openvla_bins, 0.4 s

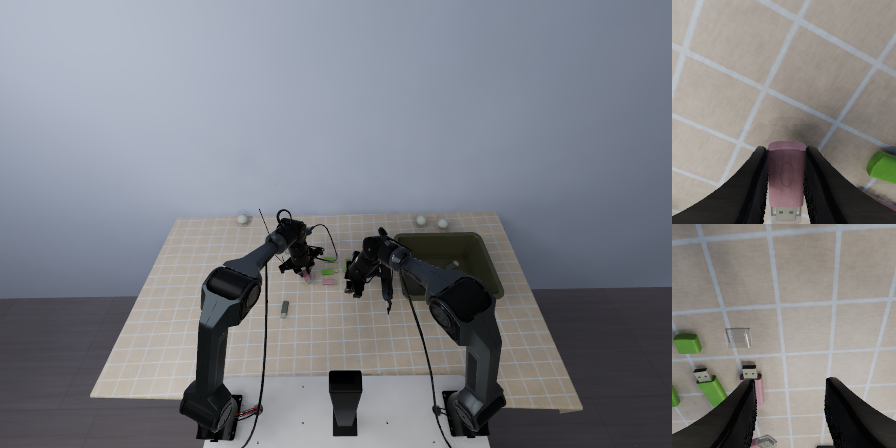R 41 187 875, -31 59 75, -3 78 -62, 42. L -106 160 937, 5 66 75, 88 -39 28, 19. Camera 866, -1 -62 -78

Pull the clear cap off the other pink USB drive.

128 128 128 128 128 128 109 141 134 116 124 99 82 0
